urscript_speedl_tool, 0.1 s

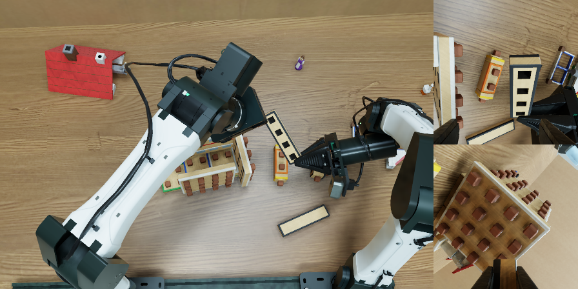R 187 776 241, -93 35 -9, -21 -73 -65, 15. L 63 655 286, 41 87 27, 85 -47 25, 49. Camera 906, 0 94 34, 100 0 0

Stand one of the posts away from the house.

speedl(in_tool([0.000, 0.000, 0.000, 0.00, 0.00, 0.00]), a=5) # right
rq_move(255) # right
speedl(in_tool([-0.092, 0.074, 0.073, -0.02, -0.17, -0.05]), a=5) # left
rq_move(115) # left
